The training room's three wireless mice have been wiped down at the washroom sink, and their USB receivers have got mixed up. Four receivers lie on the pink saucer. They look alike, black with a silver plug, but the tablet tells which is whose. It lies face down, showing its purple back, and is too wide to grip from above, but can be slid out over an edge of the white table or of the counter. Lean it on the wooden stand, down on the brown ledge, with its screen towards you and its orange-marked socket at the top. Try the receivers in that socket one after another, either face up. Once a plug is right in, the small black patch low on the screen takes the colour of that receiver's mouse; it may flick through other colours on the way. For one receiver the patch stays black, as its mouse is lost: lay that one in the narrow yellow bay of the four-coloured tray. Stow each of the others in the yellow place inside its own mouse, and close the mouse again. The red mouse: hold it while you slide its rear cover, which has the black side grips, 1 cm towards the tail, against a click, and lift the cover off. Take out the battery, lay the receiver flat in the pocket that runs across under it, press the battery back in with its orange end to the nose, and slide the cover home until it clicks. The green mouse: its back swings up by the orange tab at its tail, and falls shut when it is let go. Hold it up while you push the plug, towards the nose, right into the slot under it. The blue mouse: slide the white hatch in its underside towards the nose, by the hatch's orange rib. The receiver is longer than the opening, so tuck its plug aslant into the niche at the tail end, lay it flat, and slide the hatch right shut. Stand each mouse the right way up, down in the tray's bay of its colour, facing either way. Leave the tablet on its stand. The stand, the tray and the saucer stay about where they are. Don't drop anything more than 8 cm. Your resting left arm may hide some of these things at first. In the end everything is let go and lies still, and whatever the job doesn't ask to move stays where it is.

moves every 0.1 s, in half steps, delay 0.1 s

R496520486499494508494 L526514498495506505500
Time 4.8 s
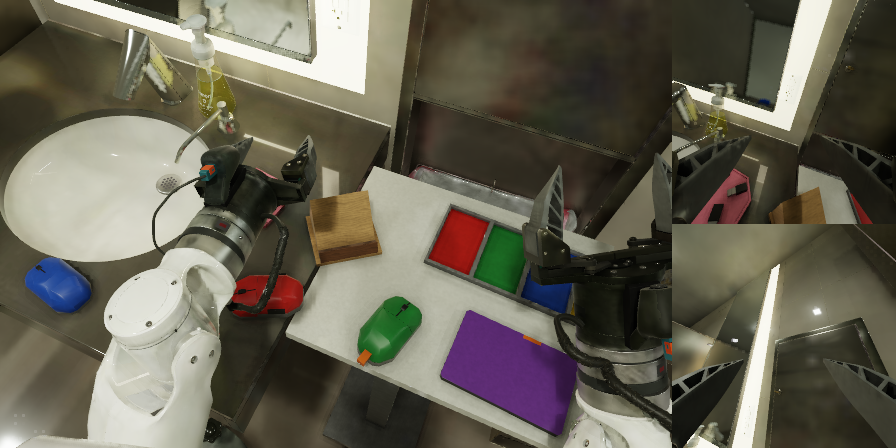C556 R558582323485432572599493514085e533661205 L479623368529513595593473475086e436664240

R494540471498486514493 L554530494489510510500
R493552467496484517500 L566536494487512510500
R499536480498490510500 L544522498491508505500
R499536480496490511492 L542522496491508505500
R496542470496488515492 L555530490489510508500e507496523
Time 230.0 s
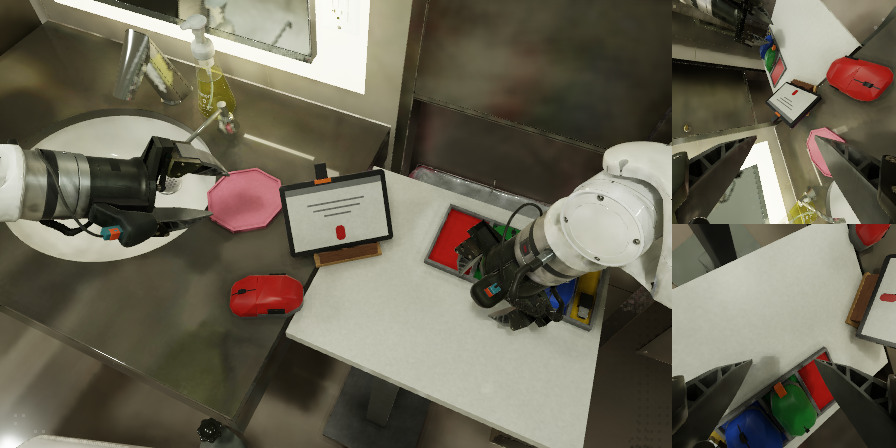C556 R546660328478596517446473580068e586555249 L458632352573556538452582470073e362591255

R436504505488514512505 L492520489476494491500
R436504505488514512505 L495520491477494493507
R432504508488516514500 L499526490477492493507
R432502506488516514500e491518532 L501526490477492493500
R434504506488516512500e491520532 L500526488477492493500
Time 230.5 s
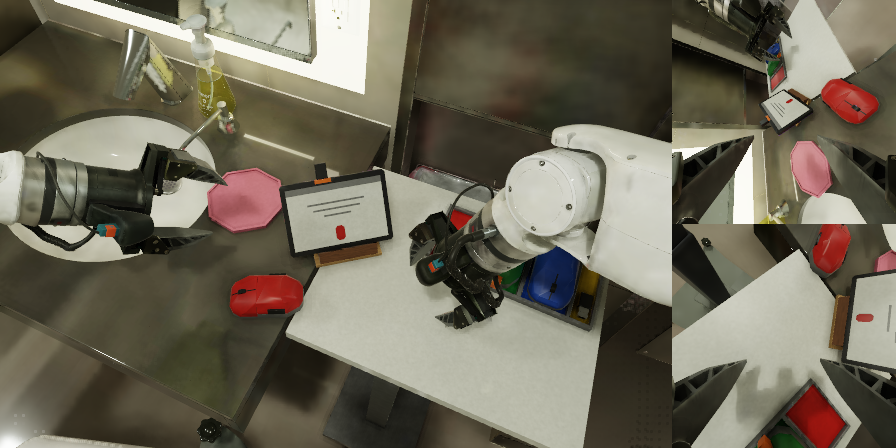C556 R528660330468594511462477590078e581555259 L458637349576557530462577450079e362590256

R430504506488514514500 L501526490477492493500
R432504506488514512500 L502528488475492496500
R432504508488516512500 L501528490475492496500
R428504509488516514500 L501526490475492496500
R430504506486516512500 L501528490475490498500
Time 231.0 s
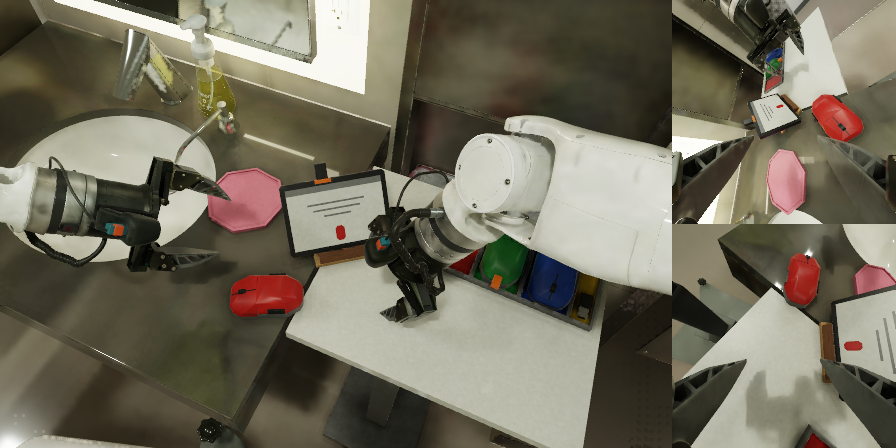C556 R510661332458591506478484596078e577559267 L458644346578559523470566431080e363589259

R430504506486516512500 L502528488477490497505
R428504509488514512500e489532532 L502528486477492497505
R430506506488514512500e490536530 L502528488475492498500
R426504505486516514500 L502526490475492498500
R428506507486516514500 L500528488475490498500e504508512
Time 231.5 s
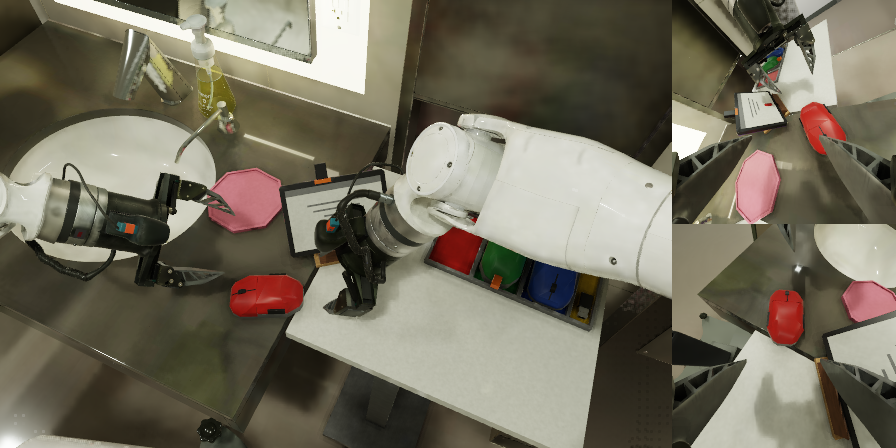C556 R491661334448586502493494600078e573565275 L459650343578561516478550416084e364588262

R432506508488514512500 L501526490477490497500e503510510
R460506504493508505500 L501514494486494498500
R486502500 L503520492480494499500
L504530485469490498500
L502538484467488499500
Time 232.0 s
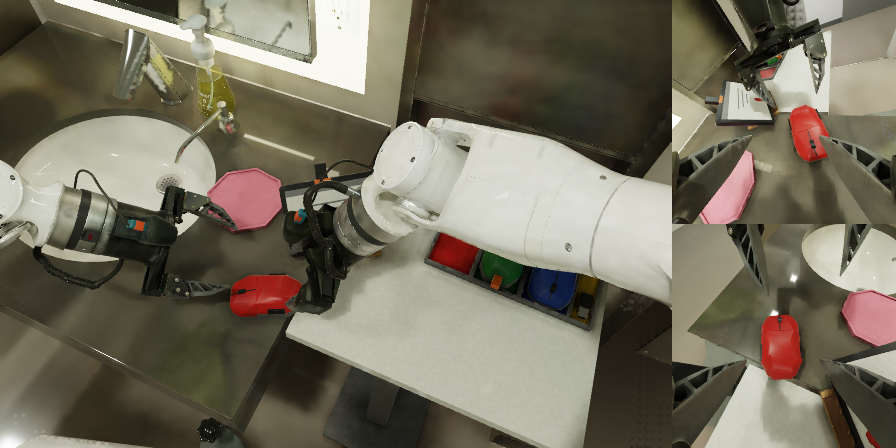C556 R481662335443582501501500600078e569569280 L460656340578561510486532406084e365588265

L500532488471488498500
L501524490478492499500
L499514494488496500500
L501512494490496499500
L501512494488496500500
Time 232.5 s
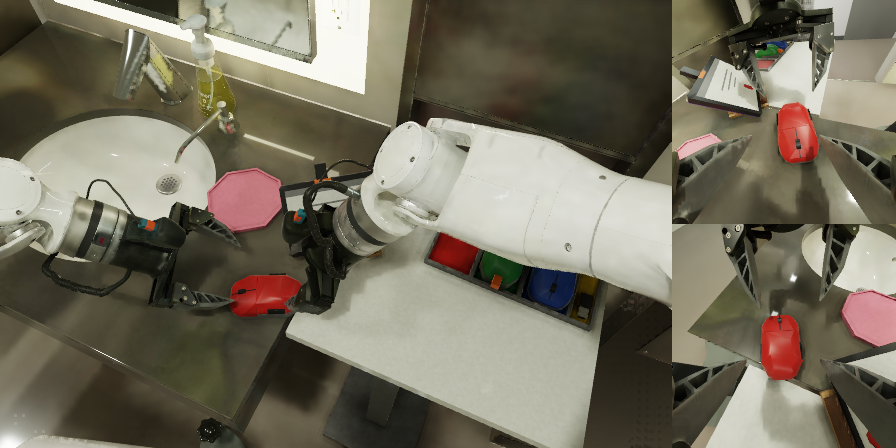C556 R481662335443582501501500600078e569569280 L461662337579562503494513401084e367588269

L501514494488496500500
L499512496490496499500
L501512494488496500500
L501512494488496500500
L499510496492496499500
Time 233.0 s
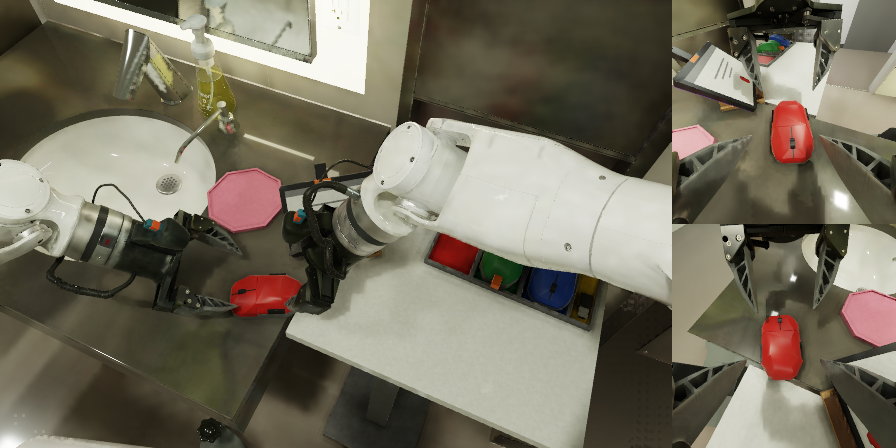C556 R481662335443582501501500600078e568569280 L461665336579561500498503400084e368588271

L500506498
hold
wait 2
R488520500500496502500 L501522494501496504500
R475540498502492502500 L502540488499492508500
R483532496502494500500 L504530483499494506500
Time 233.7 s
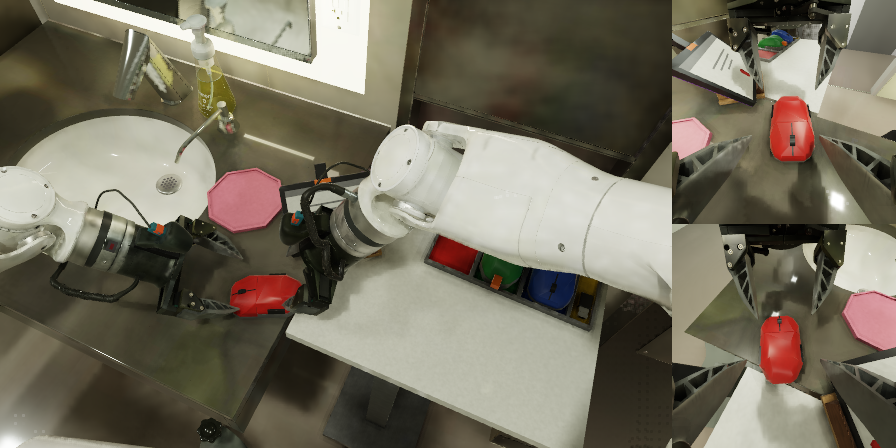C556 R479664335442582500500500600078e568570281 L461669336578563502501501400084e368588271

R486524498 L515520492
R484526502 L524520498
R488520498 L519514495
R490514499 L514510498
R490516501 L516512500
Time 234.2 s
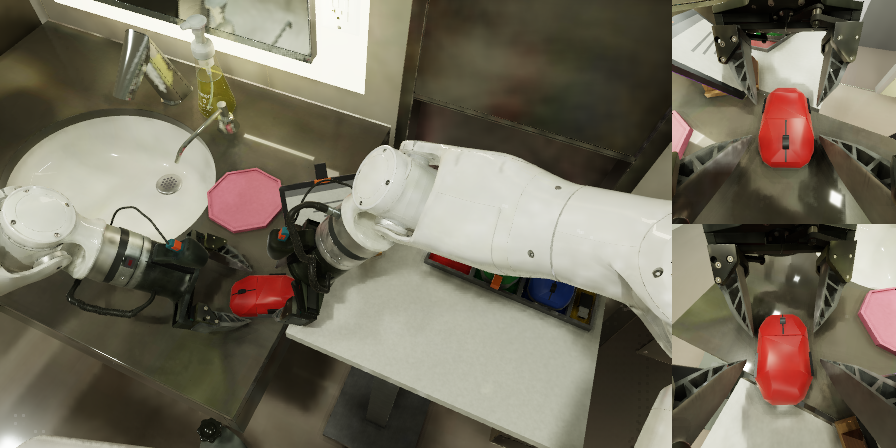C556 R475671335443582500498499600078e564573284 L465674334576564503503501400084e369589272

R492512499 L512508498
R498504500500500500460 L502502500500500500460
R500498502500500500460 L500500500500500500460
R500498500500500500460 L500500500500500500460
R500498502500500500460 L500500498500502498460
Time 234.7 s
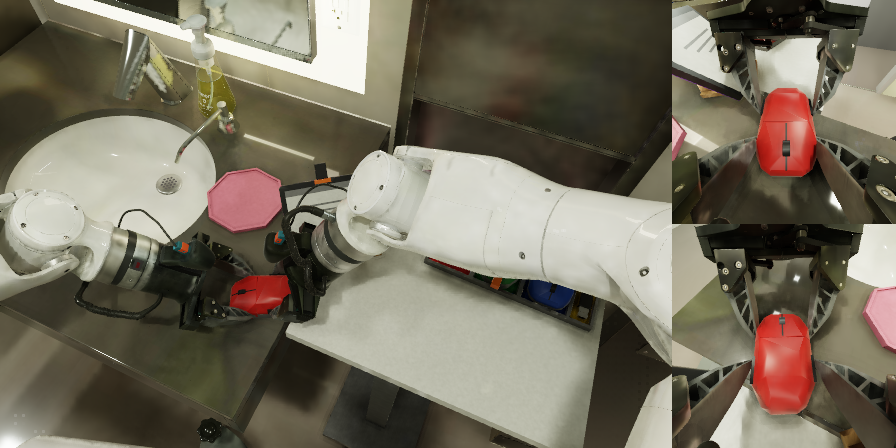C556 R474672334443582499498499600063e563574285 L466676334576564503503501400062e370589274

R500500502500500500460 L500500498500502498460
R500500502500500500460 L502500500500500500460
R506500501
R512500500
R508498501
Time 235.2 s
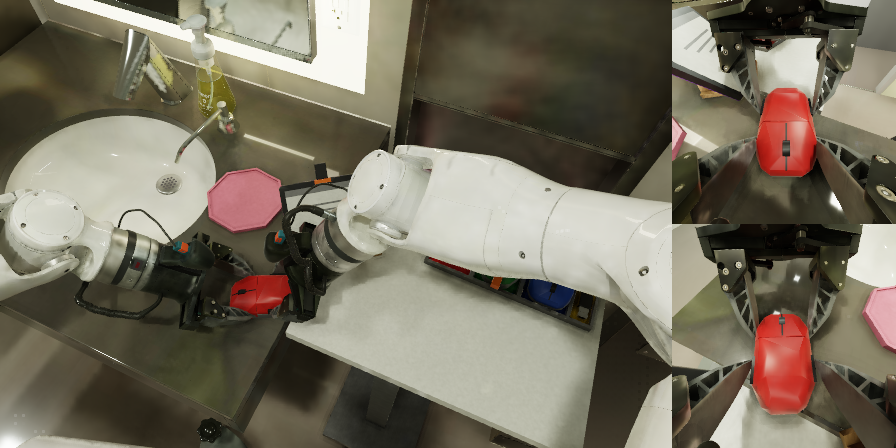C556 R474672335443582499498500600063e563574285 L466676334577564503503501400062e370589274

R510500501
R512500502
R510498502
R510498501
R512498500e513508494
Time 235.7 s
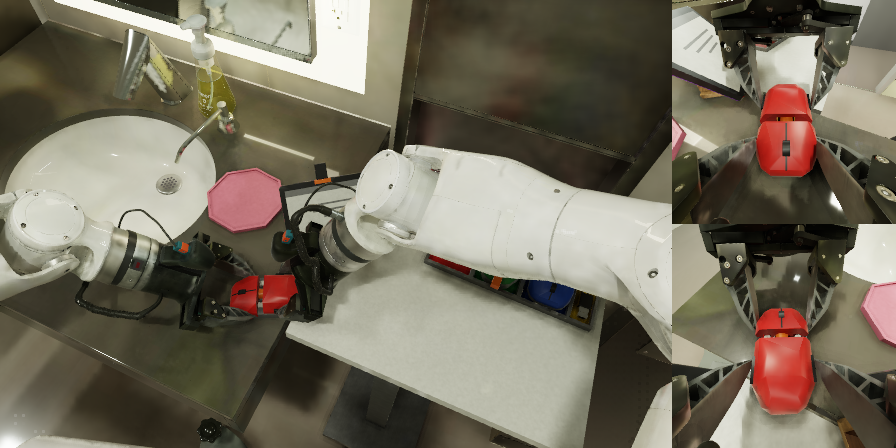C556 R476672335443582499498500600063e565574284 L466676334577564503503501400062e370589274

R510500501e512508496
hold
hold
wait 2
R500486500
R500474500
